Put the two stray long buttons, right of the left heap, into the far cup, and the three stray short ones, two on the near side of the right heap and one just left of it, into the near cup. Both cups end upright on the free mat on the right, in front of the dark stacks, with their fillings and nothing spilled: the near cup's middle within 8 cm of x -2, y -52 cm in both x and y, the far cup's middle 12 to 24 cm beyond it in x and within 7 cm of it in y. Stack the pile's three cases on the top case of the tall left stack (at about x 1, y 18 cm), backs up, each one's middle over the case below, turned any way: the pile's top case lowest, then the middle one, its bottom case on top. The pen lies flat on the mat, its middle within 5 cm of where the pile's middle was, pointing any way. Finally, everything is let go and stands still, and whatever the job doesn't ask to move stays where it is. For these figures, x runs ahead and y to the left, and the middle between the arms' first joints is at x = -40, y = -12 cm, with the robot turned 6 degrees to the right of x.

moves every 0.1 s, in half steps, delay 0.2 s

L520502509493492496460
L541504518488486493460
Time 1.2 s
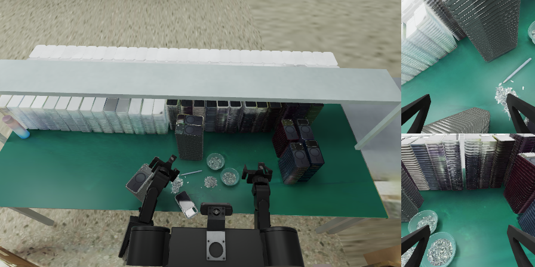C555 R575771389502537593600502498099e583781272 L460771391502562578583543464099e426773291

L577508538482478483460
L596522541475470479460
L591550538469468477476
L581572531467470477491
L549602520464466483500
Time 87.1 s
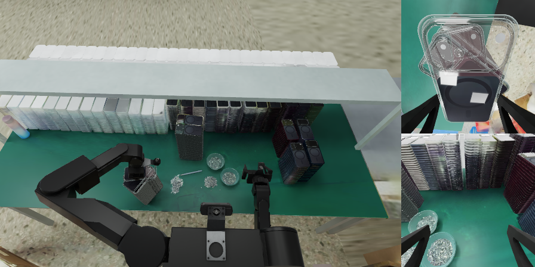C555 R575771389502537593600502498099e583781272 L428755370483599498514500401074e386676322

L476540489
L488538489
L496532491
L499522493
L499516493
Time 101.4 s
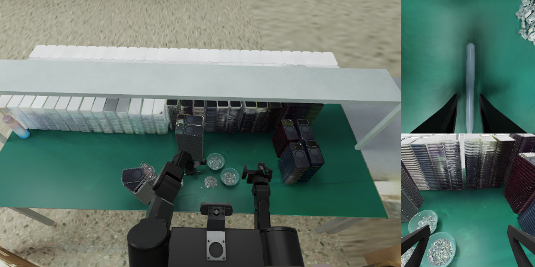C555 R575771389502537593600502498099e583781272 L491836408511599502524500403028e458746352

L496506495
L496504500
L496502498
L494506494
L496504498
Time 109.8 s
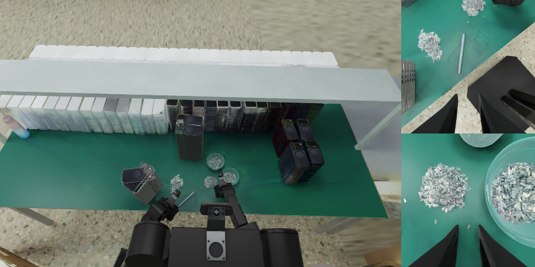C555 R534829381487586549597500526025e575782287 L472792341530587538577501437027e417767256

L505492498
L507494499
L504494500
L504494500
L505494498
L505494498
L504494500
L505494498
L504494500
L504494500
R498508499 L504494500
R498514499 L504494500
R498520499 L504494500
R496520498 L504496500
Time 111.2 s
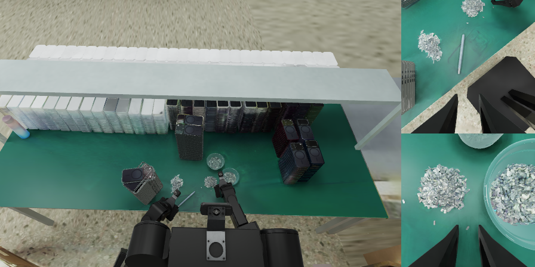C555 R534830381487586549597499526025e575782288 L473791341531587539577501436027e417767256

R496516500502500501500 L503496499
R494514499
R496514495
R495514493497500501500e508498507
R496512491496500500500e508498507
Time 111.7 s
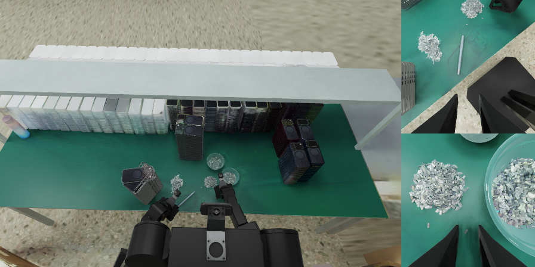C555 R535834382488586550597499526025e575782288 L473791341531587539577501436027e417767256

R501510494
R505510496498500499500
R503512495496500498500
R503510495
R503510495
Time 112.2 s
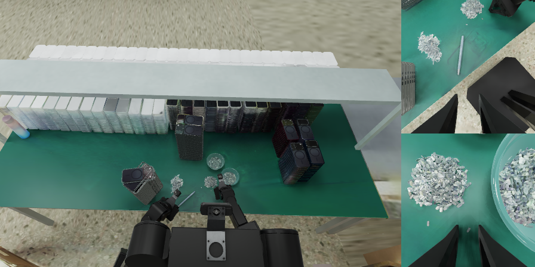C555 R534835381487586549597500526025e576781289 L473791341532587539577501436027e417767256

R503510495
R503510495
R503510495
R503510495
R501510494
R503510495
R501510494
R503510495
R503510495
R501510494
R501510494
R503508495498500499475
R502504496498500499475
R504504497498502499487
R506506497
R505484498
R505462498
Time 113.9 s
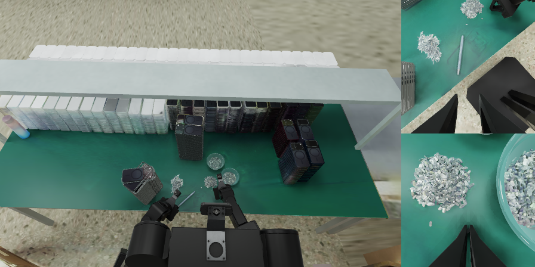C555 R533836381487586549596500527003e576781289 L473791341532587539577501436027e417766256

R509422509500500500497
R512388520
R536388551506500501497
R554398580506502501497
R571446591507504499497
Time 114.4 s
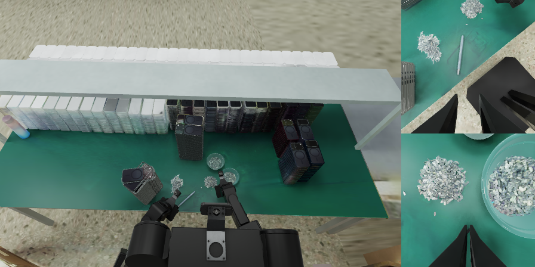C555 R536825380488590542596500527003e579781291 L473791341532587539577501436027e417766256

R564490578504502500497
R543548537
R531572515492502498497
R511562497491502500497
R505542496
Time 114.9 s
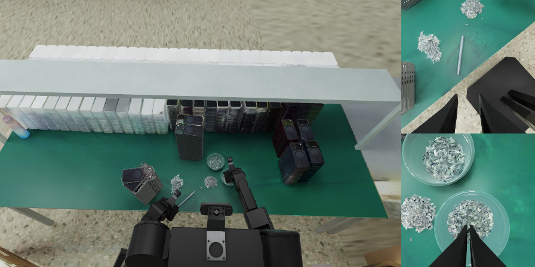C555 R548819397489588545596499527003e585777303 L473791341532587539577501436027e417766256

R498510504
R495498504
R494494503
R494494503
R494494503
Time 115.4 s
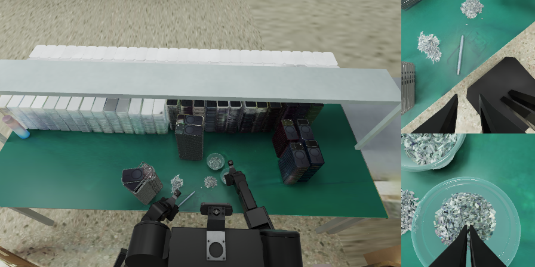C555 R550827396490590542597499526003e585777303 L473791341532587539577501436027e417766256

R494494503
R494494503
R498494504
R496494503
R496496503
R496496503
R496496503
R496496503
R496496503
R495496502
R496498500
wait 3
R498498499500500500523
R498500499500500500523
R498500499500500500519
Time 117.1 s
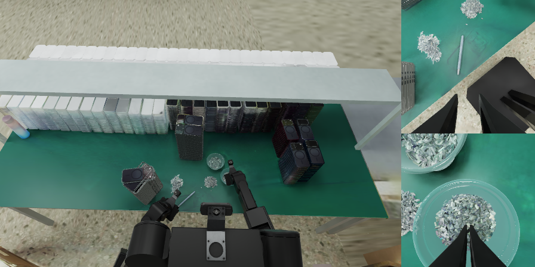C555 R550827396490590542597499526005e585777304 L473791341532587539577501436027e417766256

hold
hold
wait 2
R497480496
R494460494498500499500
R470434484492502498500
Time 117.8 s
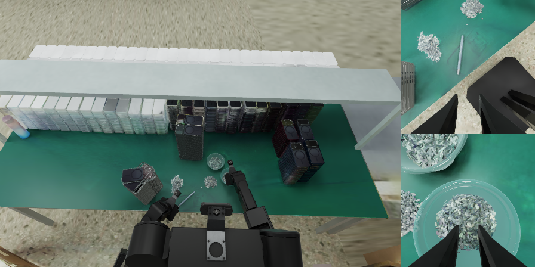C555 R550827396490590542597499526024e584777304 L473791341532587539577501436027e417766256

R451422469486504497500
R414438453483504498500
R396464441479504497500
R399522438476502498500
R418568442474502497500
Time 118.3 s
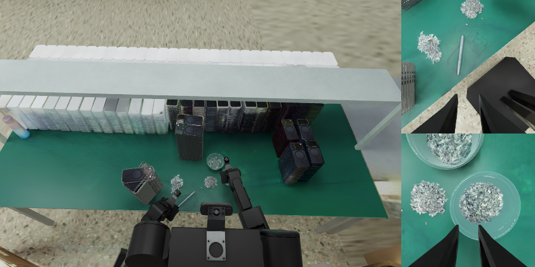C555 R541814389495596528598499520024e578778304 L473791341532587539577501436027e417766256

R454594446474502493500e473500504
R469598451477502492500e489498508
R482570465483500493500
R495550477487500495500
R494524490494498499500
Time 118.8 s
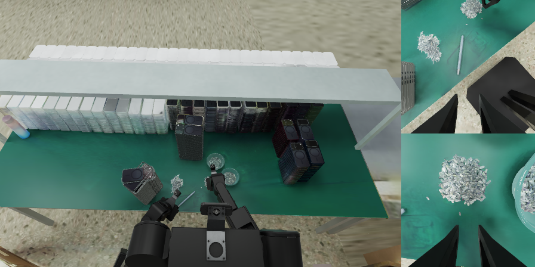C555 R525824380497599515599500517024e567778305 L473791341532587539577501436027e417766256

R493510496
hold
hold
R497504496
R497504496
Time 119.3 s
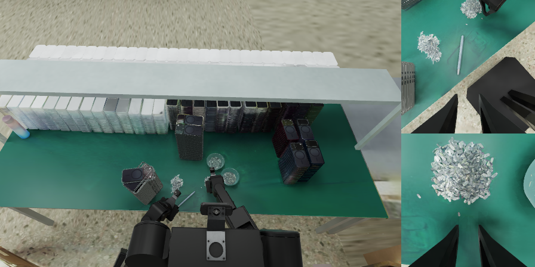C555 R525830378499600510599499517024e566778306 L473791341532587539577501436027e417766256

R499504497
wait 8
R495506504
R489512508
R482516508502500501500
R478518506
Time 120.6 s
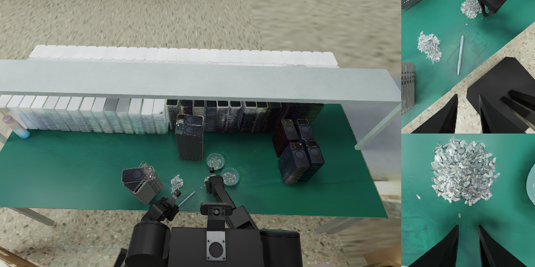C555 R524831378499600510598499517024e566778307 L473791341532587539577501436027e417766256

R483518502e504492523
R487516502e509490525
R503510504
R518516496497502496500
R518518492495502497500
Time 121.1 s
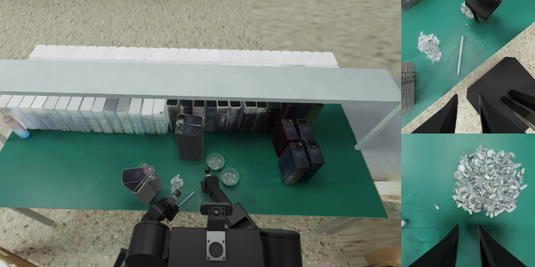C555 R518834379497599511598501519024e564776311 L473791341532587539577501436027e417766256

R516516491e518496510
R515512492e519496511
R522510498499500493500
R516510495
R514510496
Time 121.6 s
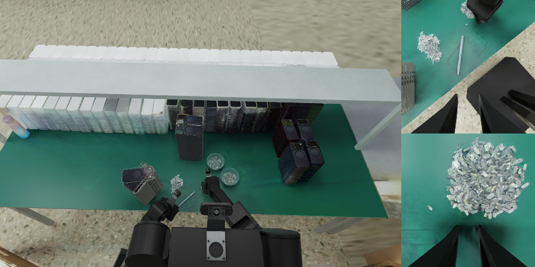C555 R519836378497600509598501518024e565776312 L473791341532587539577501436027e417766256

R514510496
R514510496
R514510496
R514510496
R514510496
R514510496
R514510496
R512510495
R512510495
R512510495
R512510495
R509508496498500499474
R506504497498500499474
R506502497498500499486
R506502497
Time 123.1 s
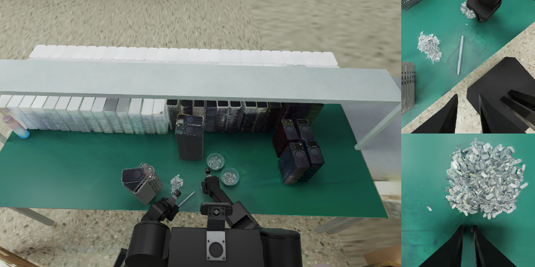C555 R519836379498600509598501518007e566775313 L473791341532587539577501436027e417766256

R511478501
R516454504
R532416524e551488519
R542388541511500501499e563480530
R567388569515498501499
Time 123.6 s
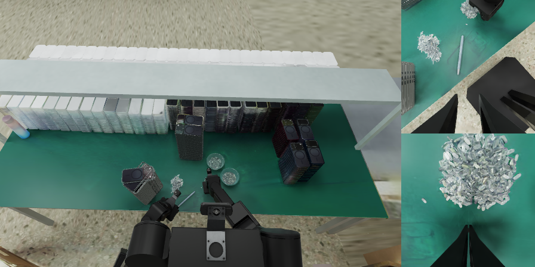C555 R521835377499600504599500517001e567775313 L473791341532587539577501436027e417766256

R581404576511498504499
R591458568507500504499
R594496565506502501499
R569534540e541476520
R552556526e524482518
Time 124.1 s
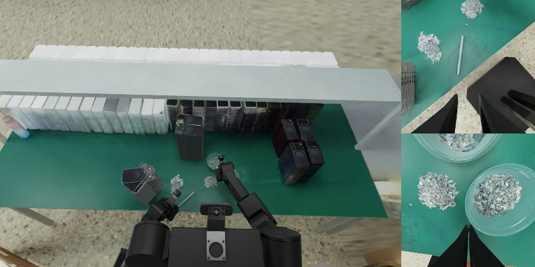C555 R539816391498600509598500518001e583769321 L473791341532587539577501436027e417766256

R534550512
R516540500
R502516501
R496502500
R492494502
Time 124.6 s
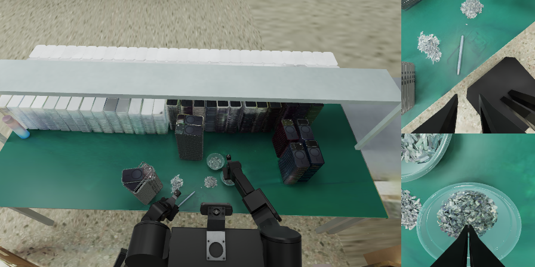C555 R549826396499600509599499516001e588766324 L473791341532587539577501436027e417766256

R491492504
R491492504
R492492502
R494494503
R491492504
R491492504
R492494502
R492494502
R492494502
R492494502
R492494502504498502525
R494494503504498502525
R496496500502498501519
R494496499
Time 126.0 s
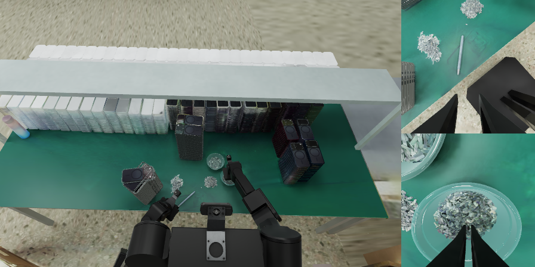C555 R550827396500600508599499516014e588766324 L473791341532587539577501436027e417766256

R494496499
R494496499
R493496501
R483472498501496503500
R478452495500494500500
R439430490504484502500
R411426483504474500500
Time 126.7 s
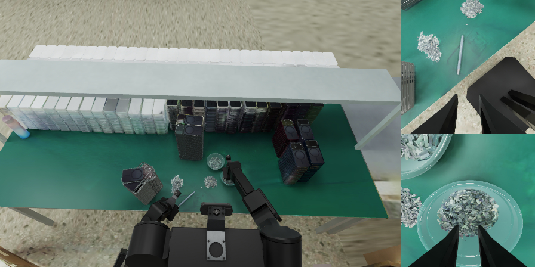C555 R548825395499600507598500518024e587766324 L473791341532587539577501436027e417766256

R380444478506468501500
R352464474507466504500e443494530
R353510468504466505500e434494530
R372546471502466501500
R410576474497474496500
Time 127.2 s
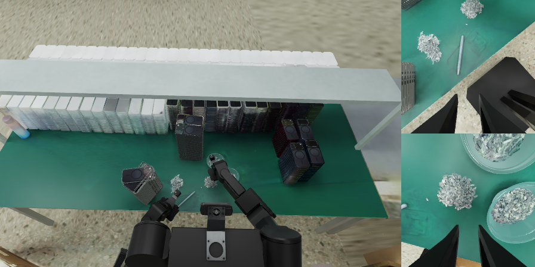C555 R524814389497600509592500539024e580766327 L473791341532587539577501436027e417766256

R436590475496480495500
R470570484496488495500
R489552487494494494500
R496524495e491490513
R496508498e496490511
